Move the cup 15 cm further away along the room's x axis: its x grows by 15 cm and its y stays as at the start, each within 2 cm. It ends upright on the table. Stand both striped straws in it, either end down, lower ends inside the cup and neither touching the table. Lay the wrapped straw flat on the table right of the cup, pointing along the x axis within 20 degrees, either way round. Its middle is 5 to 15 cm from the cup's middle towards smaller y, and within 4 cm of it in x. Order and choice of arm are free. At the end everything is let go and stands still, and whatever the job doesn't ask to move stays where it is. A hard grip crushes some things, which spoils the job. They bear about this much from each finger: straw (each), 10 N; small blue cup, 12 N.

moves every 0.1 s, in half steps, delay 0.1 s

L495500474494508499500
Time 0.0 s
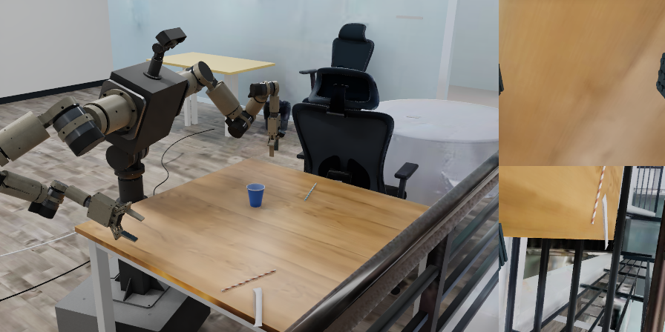C520 R417689627588536469534407487076e303632613 L530694828501600502472502404076e498657861

L490500449488516500500
L486500415478534500500e505494505
L485500387467550498500e503496507
L485500391464554493500
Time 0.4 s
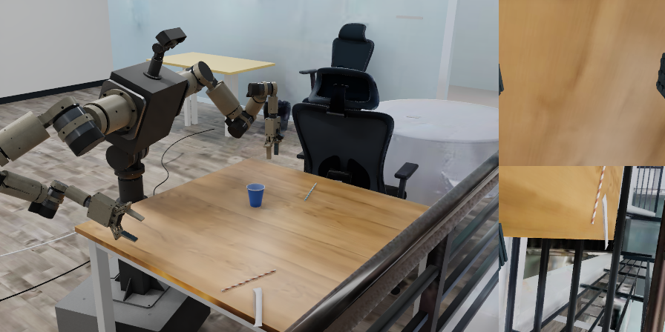C520 R417689627588536469534407487076e303632613 L528694812500599487453489413076e498657860

L483500387462556491500
L481496390461554487500
L480492392459552485500
L473488391458552481500
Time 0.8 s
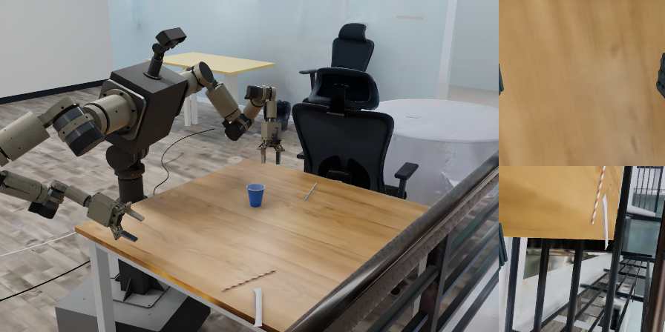C520 R417689627588536469534407487076e303632613 L524693787497591458419473448076e495661858

L469484390457550478500
L460480387458546473500
L454478387456542470500
L449484392460534469500
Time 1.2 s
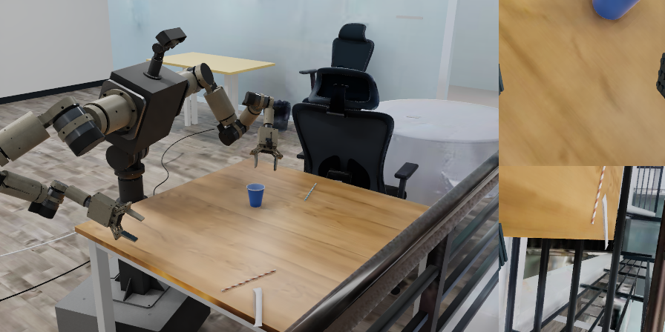C520 R417689627588536469534407487076e303632613 L517688761492572431402481491076e489668855

L449492400464526470500
L462510430478518482500
L478526459493506493500
L490514479
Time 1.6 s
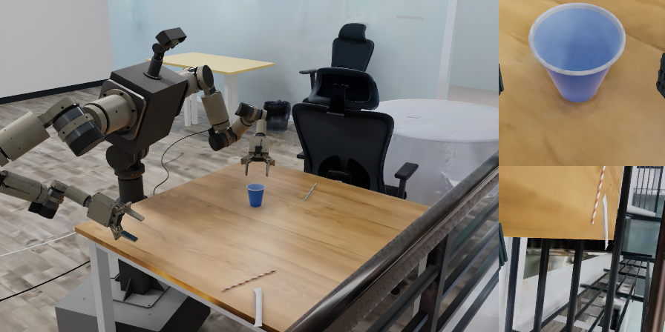C520 R417689627588536469534407487076e303632613 L508688743491557418401499510076e480676850

L497504496
hold
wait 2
L503518495500496500500
L506536489500490500500
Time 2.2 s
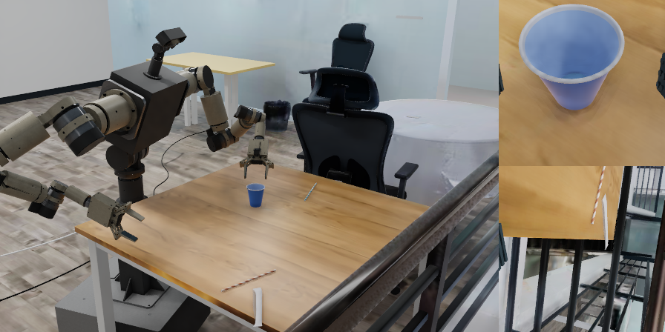C520 R417689627588536469534407487076e303632613 L507690741492557418400500510076e477677849

L501550482500492500500
L498560476498494502500
L496548466
L494534458
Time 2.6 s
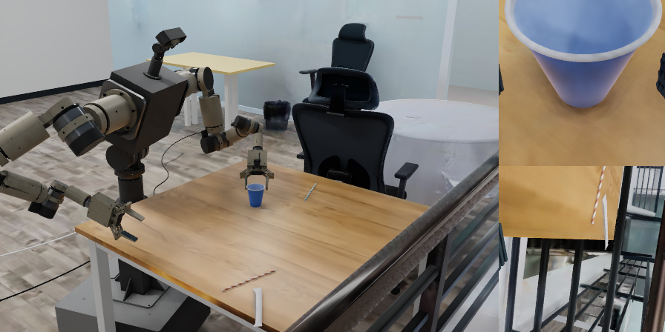C520 R417689627588536469534407487076e303632613 L508701736496556417400500504076e471681846

L497524464
L498520470
L499510484500500500481
L500500498500500500481
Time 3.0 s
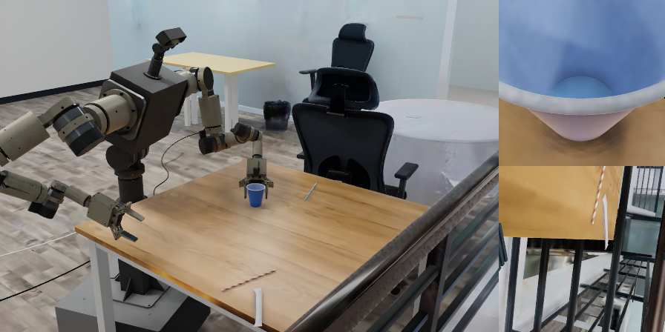C520 R417689627588536469534407487076e303632613 L508706729496556417400499504074e470681841

L500500500500500500486
hold
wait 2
L500490500
L500478500
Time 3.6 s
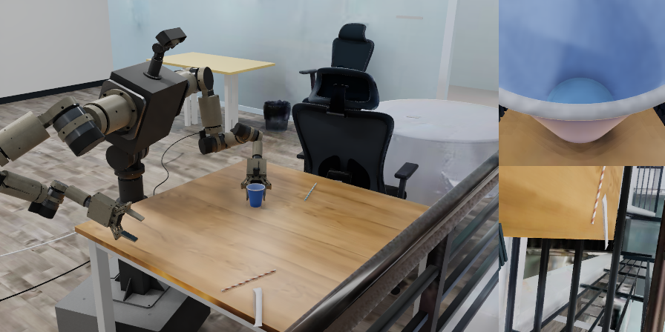C520 R417689627588536469534407487076e303632613 L508706729496556417400499504060e470681841

L500476500
L500478500
L500488498
hold
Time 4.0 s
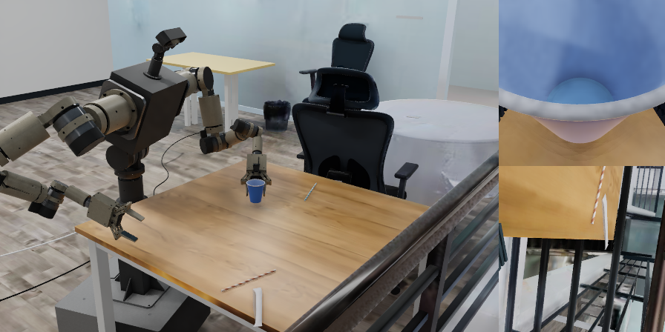C520 R417689627588536469534407487076e303632613 L507702729496556417400500504060e471680840

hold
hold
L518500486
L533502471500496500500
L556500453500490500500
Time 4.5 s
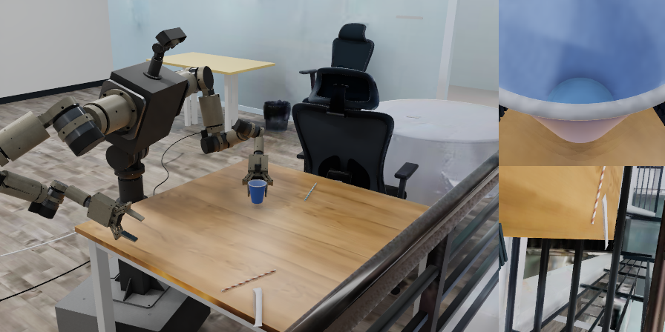C520 R417689627588536469534407487076e303632613 L510702727497556417400499503060e473678838

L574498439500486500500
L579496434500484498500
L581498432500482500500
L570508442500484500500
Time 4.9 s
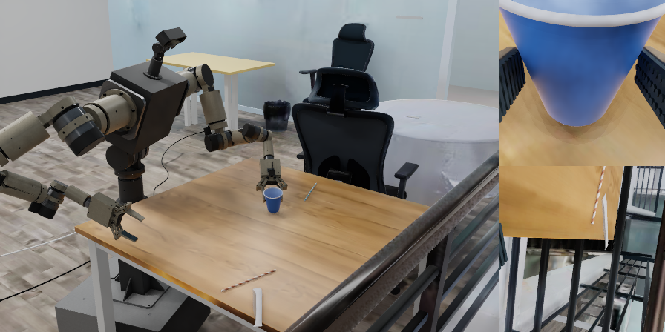C520 R417689627588536469534407487076e303632613 L526702713507556417400500492058e479672826

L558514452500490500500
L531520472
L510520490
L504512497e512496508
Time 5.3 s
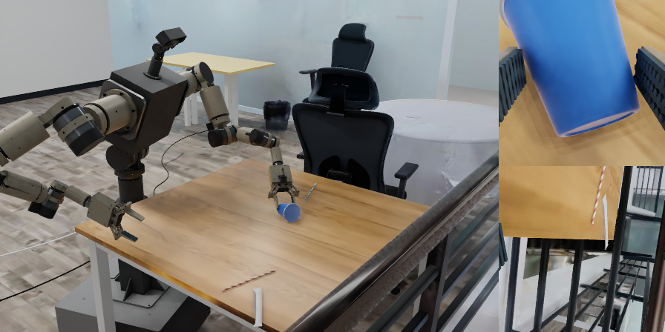C520 R417689627588536469534407487076e303632613 L537706705512556418401499485058e483664817

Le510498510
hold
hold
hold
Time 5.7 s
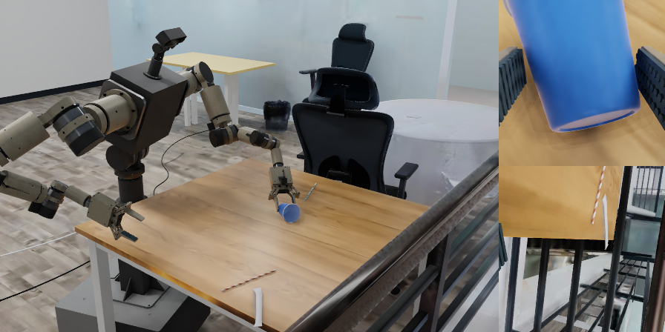C520 R417689627588536469534407487076e303632613 L537707705512556418401499485058e484663818

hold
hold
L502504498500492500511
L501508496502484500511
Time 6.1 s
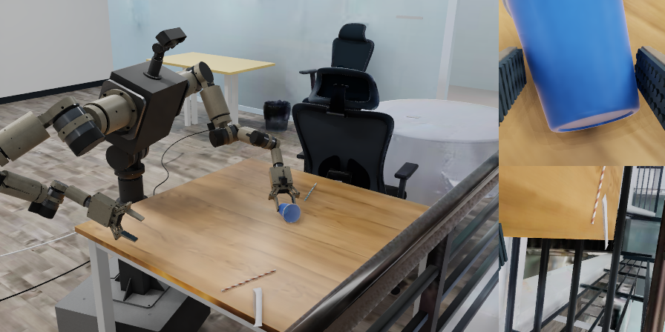C520 R417689627588536469534407487076e303632613 L537707705514556419402500482060e482665817

L499512492502480502508
L498512490500476502500
L497510493500480500500e475516495
L497508493500486500500e490510502
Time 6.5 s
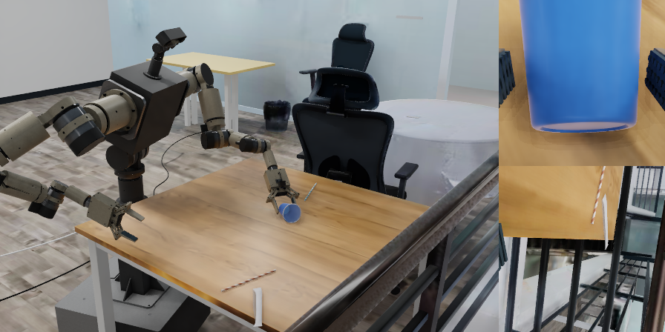C520 R417689627588536469534407487076e303632613 L538709703526557422405500468067e475668814

L500506498502494500486
L498502498500498502486
L500500500500498500491
hold
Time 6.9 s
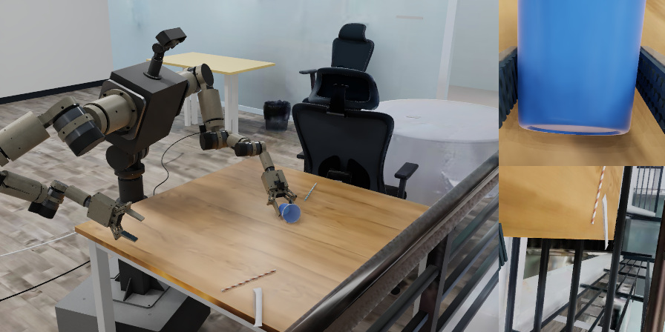C520 R417689627588536469534407487076e303632613 L538710703530558424407500463056e474669814

hold
hold
L500488500
L500478500
L500476500e521494512
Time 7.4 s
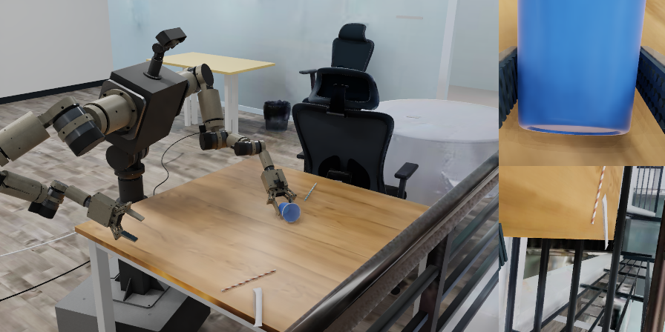C520 R417689627588536469534407487076e303632613 L537708703530558424407500463056e474669814

L500478500e526494518
L502488500
hold
hold
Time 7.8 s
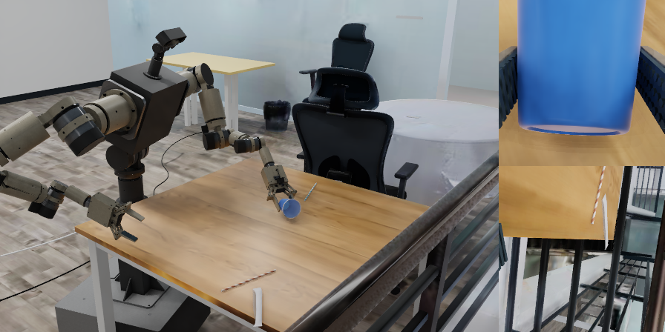C520 R417689627588536469534407487076e303632613 L537705703530558424407500463056e477669817

hold
L484502521500504500500
L467502541
L449504565500510500500
L434504582500518502500e500536600
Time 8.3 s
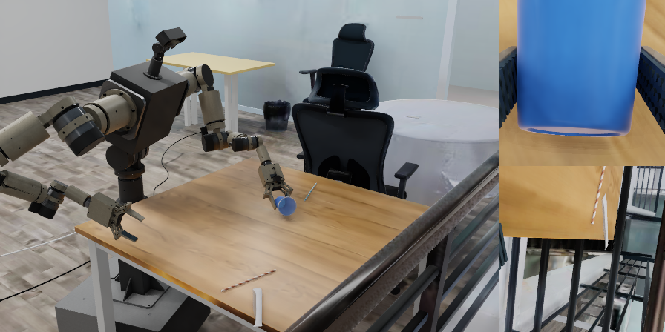C520 R417689627588536469534407487076e303632613 L532705709527557423406500466056e476673824

L431504588502520500500e506526607
L432502590502522498500
L430504591500524500500
L430506591500524500500
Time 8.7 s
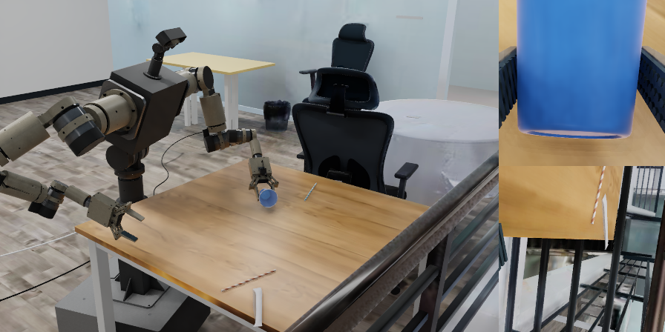C520 R417689627588536469534407487076e303632613 L516705728514558420402500482056e476678846

L436514583500518500500
L443520576500514500500
L466522545500508500500
L487524519
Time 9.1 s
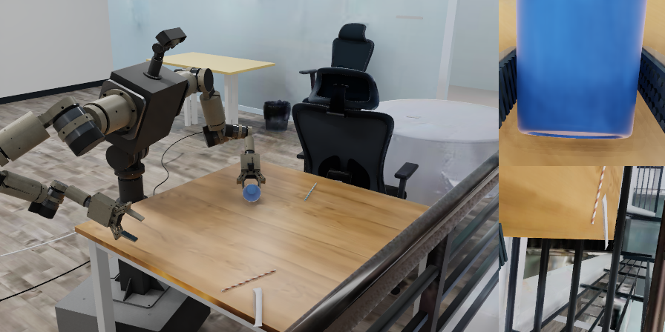C520 R417689627588536469534407487076e303632613 L503707745503557418400499495056e474678866

L495514507
L498504502
hold
hold
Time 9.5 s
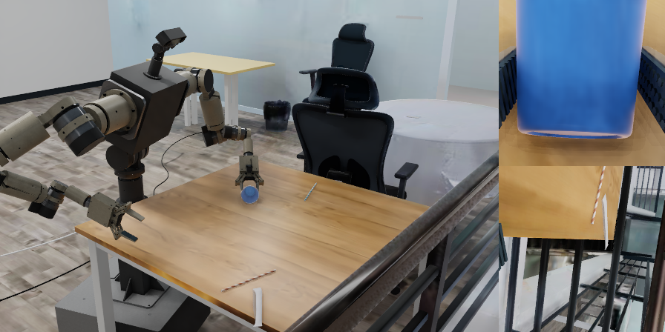C520 R417689627588536469534407487076e303632613 L502710746503557418400499496056e472678868

L500500500500500500520
L500500500500500500520
L500496500510500500513
L500492500522500500500
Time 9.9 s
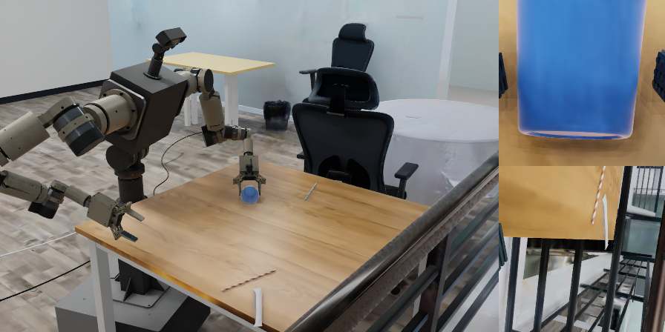C520 R417689627588536469534407487076e303632613 L502710747503559419400499496074e473678866

L501484496538502499500
L501480496553502498500
L505474493557502497500
L504476491561504499500
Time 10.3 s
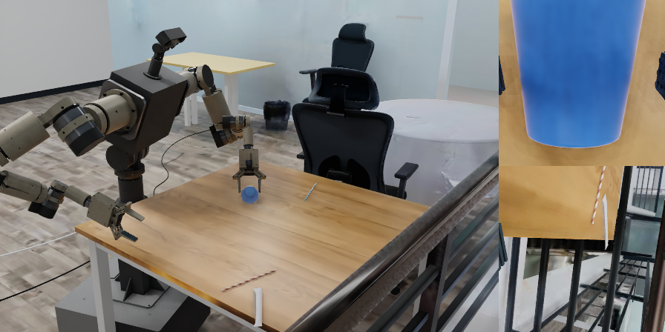C520 R417689627588536469534407487076e303632613 L502708747502583445400500496075e486670847

L504476491563504500500e522418325
L503474493563502500500e487416325
L496476491553502502500
L499478492545504500500
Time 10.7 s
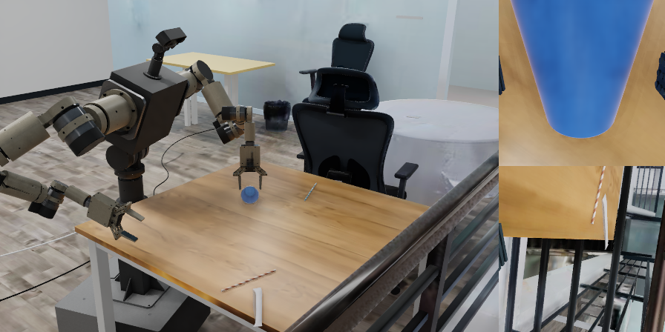C520 R417689627588536469534407487076e303632613 L502705747501600491400500499075e492652813

L499482496529502501500e469444422
L501486496516500501500e468472451
L497496496508500500500
L498496498
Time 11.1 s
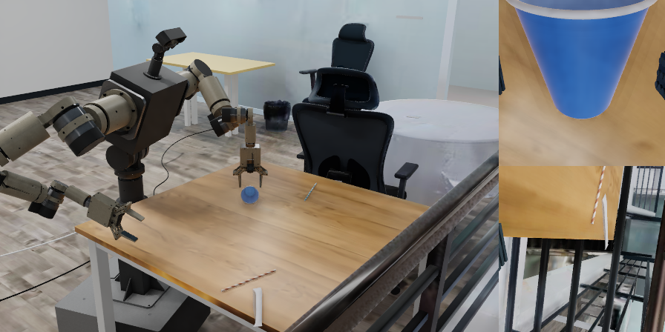C520 R417689627588536469534407487076e303632613 L502702747500599512400500500075e487640797

hold
hold
hold
L500520502504500501500
L499540506508500500500
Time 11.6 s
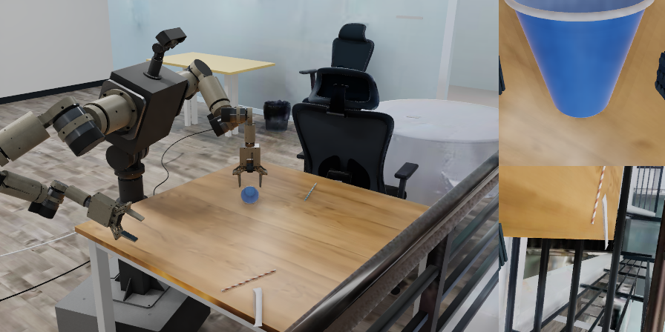C520 R417689627588536469534407487076e303632613 L502702746500599513400500500075e486640796

L500542508
L499542506
L499524504500500500482e488520502
L500504502500500500482e489512498
